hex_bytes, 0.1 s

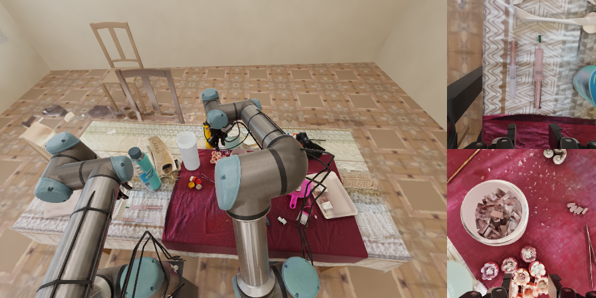R -41 781 675, 10 99 -9, -65 -1 -76, 43. L -414 697 365, 21 98 0, 0 0 100, 38. Camera 929, -2 77 64, 100 3 0

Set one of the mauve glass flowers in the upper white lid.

800800800800800800834800800800800800800913
